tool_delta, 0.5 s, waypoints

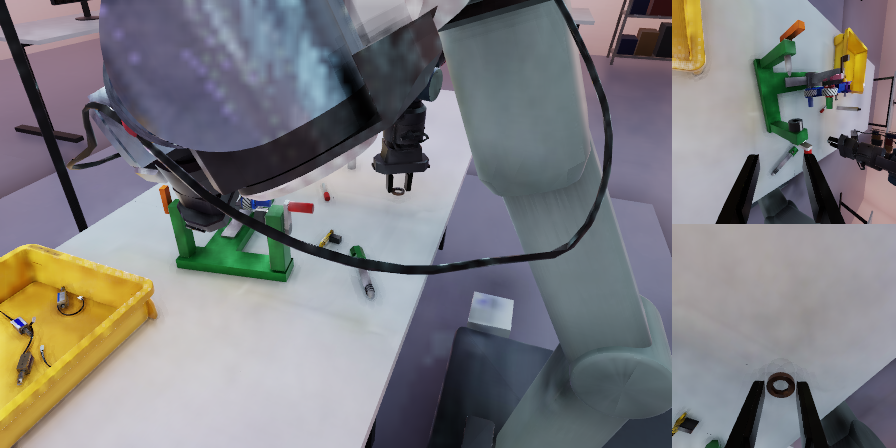R 143 494 921, -1 100 0, 99 1 16, 30. L -164 331 569, -1 79 61, 31 -58 76, 43. Camera 538, 0 54 84, 100 1 0

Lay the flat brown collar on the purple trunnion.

R513373410502498437470 L500500500500500500501
